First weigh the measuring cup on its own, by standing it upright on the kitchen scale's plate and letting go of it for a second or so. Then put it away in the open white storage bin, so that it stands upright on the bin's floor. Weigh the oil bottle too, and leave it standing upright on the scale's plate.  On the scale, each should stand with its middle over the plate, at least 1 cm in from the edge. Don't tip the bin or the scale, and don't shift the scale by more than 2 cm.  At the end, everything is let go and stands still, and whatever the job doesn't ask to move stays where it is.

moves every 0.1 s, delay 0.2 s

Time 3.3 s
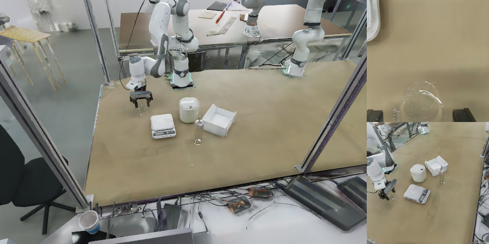C543 R429753556500600501402500483064e483602621

R499502499499500499460
R499500499499500500460
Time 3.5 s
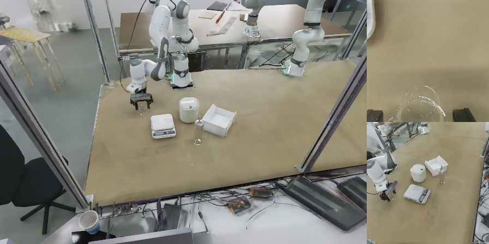C543 R429755556501600500402501483059e482603619

R501500499500500500460
R501501500500500500460
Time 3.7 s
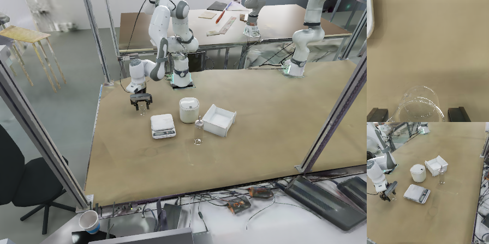C543 R429755556501600500402501483052e482603619

R501501501500500500460
R500500501500500500460
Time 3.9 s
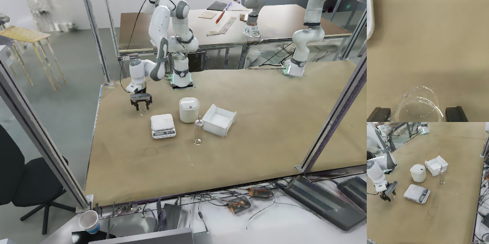C543 R429755556501600500402501483052e482603619

R501494500
R501488500
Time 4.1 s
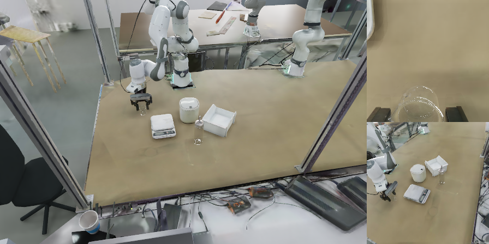C543 R429755556501600500402501483052e482603619

R506472495
R511462490
